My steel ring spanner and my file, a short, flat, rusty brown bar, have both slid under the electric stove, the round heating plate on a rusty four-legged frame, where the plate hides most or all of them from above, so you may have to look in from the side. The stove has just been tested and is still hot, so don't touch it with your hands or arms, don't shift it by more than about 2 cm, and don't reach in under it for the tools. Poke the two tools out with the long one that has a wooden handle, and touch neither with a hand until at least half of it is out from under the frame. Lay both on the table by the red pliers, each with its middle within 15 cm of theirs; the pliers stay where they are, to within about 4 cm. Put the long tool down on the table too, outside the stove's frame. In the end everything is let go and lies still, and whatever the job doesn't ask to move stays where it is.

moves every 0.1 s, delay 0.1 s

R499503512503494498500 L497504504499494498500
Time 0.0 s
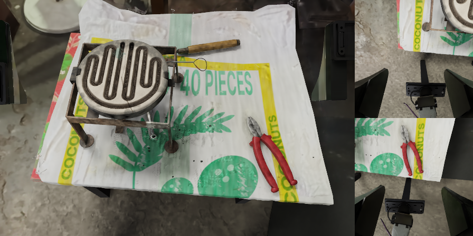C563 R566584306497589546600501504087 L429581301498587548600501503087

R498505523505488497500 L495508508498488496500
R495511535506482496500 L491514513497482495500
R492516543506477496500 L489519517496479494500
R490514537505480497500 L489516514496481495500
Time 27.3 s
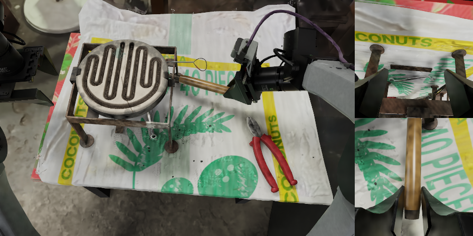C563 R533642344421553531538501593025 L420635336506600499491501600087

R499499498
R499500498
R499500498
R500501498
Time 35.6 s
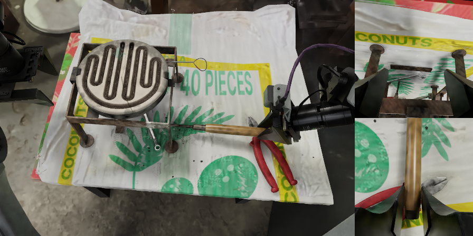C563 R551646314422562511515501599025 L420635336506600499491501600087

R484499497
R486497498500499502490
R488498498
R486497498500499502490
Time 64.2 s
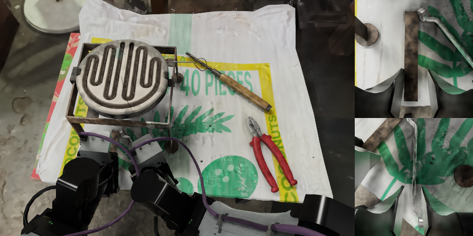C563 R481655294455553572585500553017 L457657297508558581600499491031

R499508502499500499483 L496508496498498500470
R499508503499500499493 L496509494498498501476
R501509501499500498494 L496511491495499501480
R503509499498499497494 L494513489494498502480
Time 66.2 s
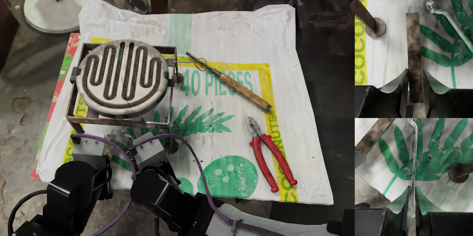C563 R483650293456554571585500553006 L455652293506560580600499493022

L500497503
L500497502
L501497502
L501498502
L500499502
L501499502
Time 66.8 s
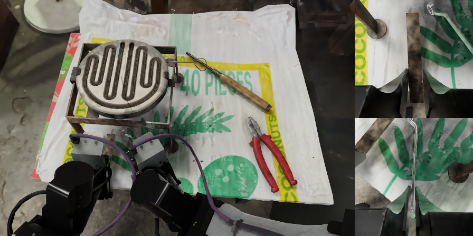C563 R483650293456554571585500553006 L455651293506559580600499493022

hold
hold
hold
hold
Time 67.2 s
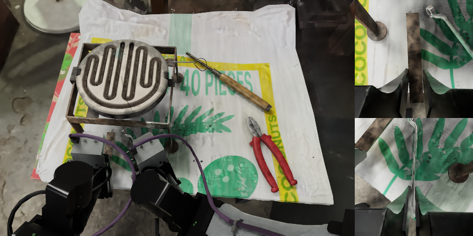C563 R483650293456554571585500553006 L456651294506558581600499493022

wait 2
R511499490495497496494
R522497481490493493494
R531491474486491492494
R537493470484490491494
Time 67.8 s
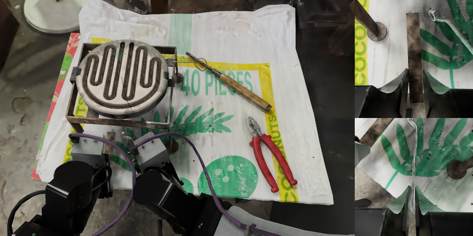C563 R485645289452557567583503556006 L456651294506558581600499493021

R540501471483491488494
R543506469482490487494
R544507468481489486494
R542503469482489488494
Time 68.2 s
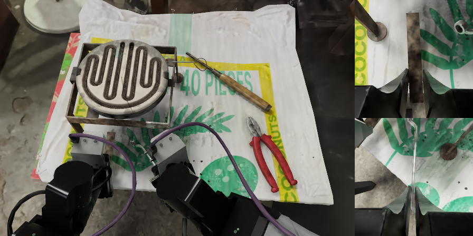C563 R496640283452567557580506559006 L456651294506558581600499493021

R542499471483488490494 L500501499
R541495473484488491494 L499502498498500500490
R539492476486489493494 L499503497
R538491485489491494494 L505501496495503502490
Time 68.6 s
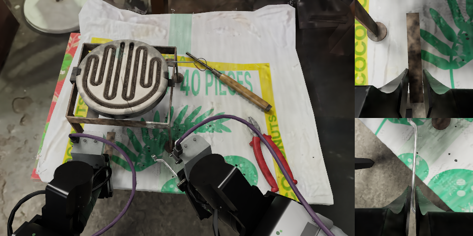C563 R509638277454576546578509562006 L456651294506558581600499493021

R539492493491493495494 L511499495492506503490
R536492499493494496494 L514499494490507503490
R532492507497495497494 L516502488488509504490
R529493513500497499494 L516505481486511505490
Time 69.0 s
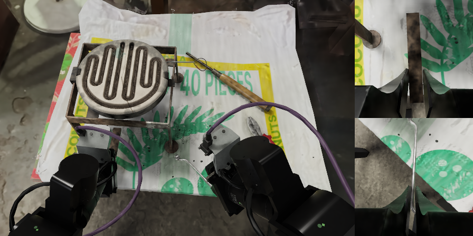C563 R523635279459580543580510559006 L460647295510561579599500487021

R529493519502499500494 L518504477485513505490
R519493514502497500494 L512505480487511504490
R519492515504498501494 L511508476486511504490
R522492517506499502494 L511511472486513504490
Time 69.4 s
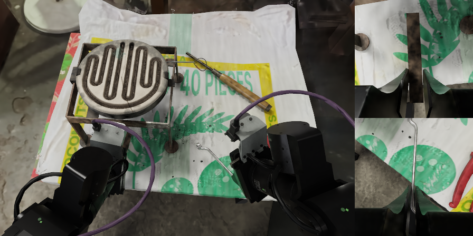C563 R532635285463579548584507554006 L465645294515565574598501479021

R530492522507503502494 L515509469485516504490
R519493517507500502494 L511508474487513503490
R517493518509500502494 L511507473488513503490
R521493521510501503494 L512508471489514503490
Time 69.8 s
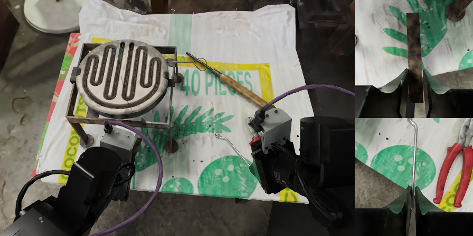C563 R542634290467577555588504546006 L470644289521570568595500470021

R531494525512505503494 L515507468488516503490
R521497518509502502494 L510506473490512503490
R520500516509501502494 L515504477493512501490
R524501517510502502494 L522503478495513500490
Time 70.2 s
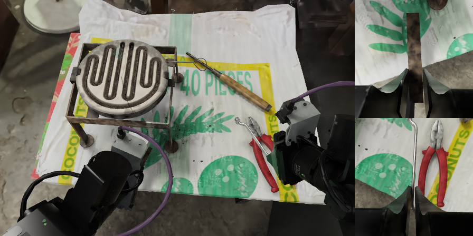C563 R552631296473571565593501537006 L475644285528573562591500459021

R534502520512506503494 L530502477496514499490
R523501517510502502494 L522502483496510499490
R522502517510501502494 L525502495498506497490
R525503517510503501494 L531501505501504496490
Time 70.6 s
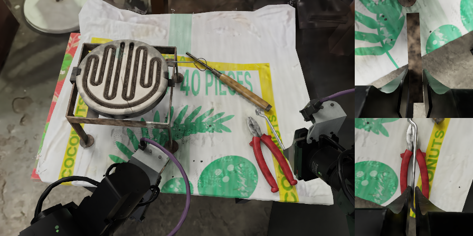C563 R563632299481565574597499526006 L484644280536574557585498448021

R536506518511507501494 L541499511504505494490
R525504515509504501494 L533496510505504494490
R525506516510503501494 L531495515506501493490
R527510517512503500494 L533496519507500494490
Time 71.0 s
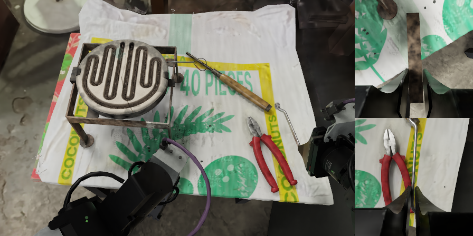C563 R574633302490560580599498514006 L494646282542572556582497443021

R533515517512506500494 L537499521507500495490
R525519515509505500494 L540501522507500495490
R517516515509502500494 L541499525508499494490
R511515513508501501494 L538499524508498494490
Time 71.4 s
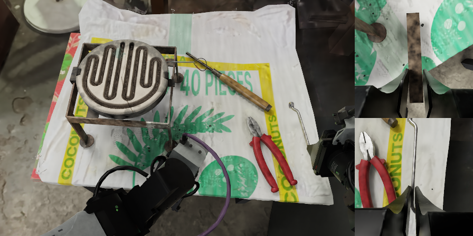C563 R583641305497556583600498505006 L506648288544568558581498441021

R506516508506500501494 L537500524508498494490
R502516506505499501494 L537501524508498495490
R499515505504498502494 L535502523507498496490
R498515504503498502494 L532503521506498496490
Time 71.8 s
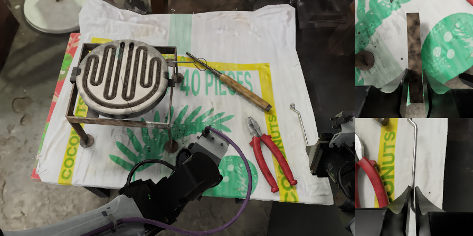C563 R584647305499554584600498503006 L518650295546563563581499442021

R498514503502498502494 L527503517505498496490
R498512502502497502494 L522504514504498497490
R498509502502497502494 L515504509503499498490
R497510501502497502494 L507507505
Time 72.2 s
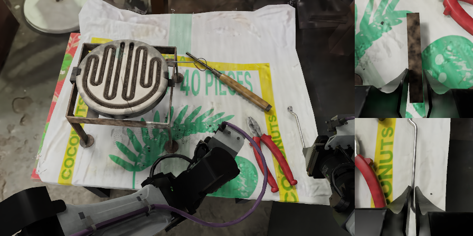C563 R585650306499555584600498502006 L526651299548558566582498442021

R496510501502497502494 L502510502
R495512500501497503494 L499513499499500501490
R496509500501497503494 L498514498
R495509500501497503494 L496515497
